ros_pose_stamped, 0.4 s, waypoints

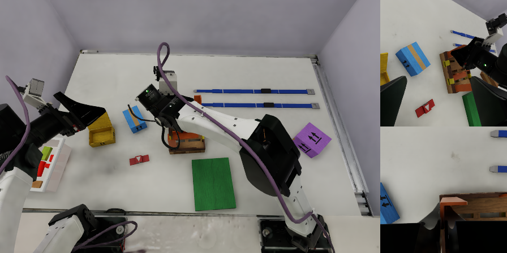R 397 90 82, 75 6 -66, 6 -100 -2, 3. L 299 295 212, 85 -44 -30, -16 -74 66, 92. Camera 9 3 706, 45 1 -89, 2 -100 -1
right_pose: {position: {x: 0.3967, y: 0.0904, z: 0.0817}, orientation: {x: -0.910, y: -0.023, z: -0.413, w: 0.021}}
right_gripper: {position: 0.0028}
left_pose: {position: {x: 0.2990, y: 0.2949, z: 0.2116}, orientation: {x: 0.798, y: 0.111, z: 0.483, w: 0.344}}
left_gripper: {position: 0.0918}

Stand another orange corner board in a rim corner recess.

right_pose: {position: {x: 0.3968, y: 0.0905, z: 0.0817}, orientation: {x: -0.910, y: -0.023, z: -0.413, w: 0.021}}
right_gripper: {position: 0.0202}
left_pose: {position: {x: 0.2989, y: 0.2948, z: 0.2117}, orientation: {x: 0.797, y: 0.110, z: 0.483, w: 0.344}}
left_gripper: {position: 0.0921}
